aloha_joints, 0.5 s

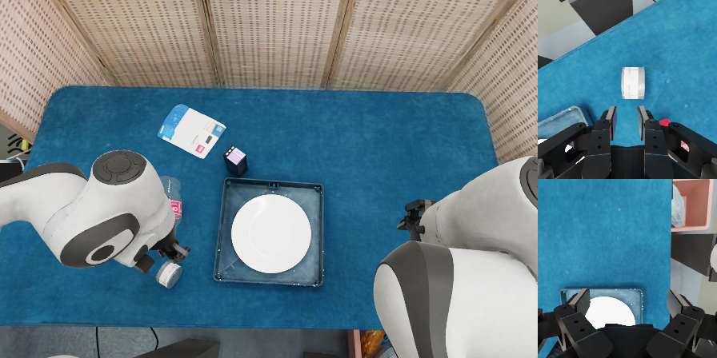R joints 0 -41 1 -154 1 113 45, 331 -242 301, 1 0 -100, -100 -2 -1, 85. L joints 110 40 -109 -157 42 118 120, 311 219 132, -22 1 -98, 38 92 -7, 25. Camera 216 -14 875, 37 4 -93, 10 -99 0
[1.915, 0.699, -1.911, -2.747, 0.734, 2.065, 2.097, 0.29, 0.007, -0.715, 0.019, -2.685, 0.016, 1.980, 0.779, 1.00]

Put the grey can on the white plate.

[1.951, 0.673, -1.953, -2.782, 0.769, 2.047, 2.058, 0.30, 0.007, -0.715, 0.019, -2.685, 0.016, 1.980, 0.779, 1.00]
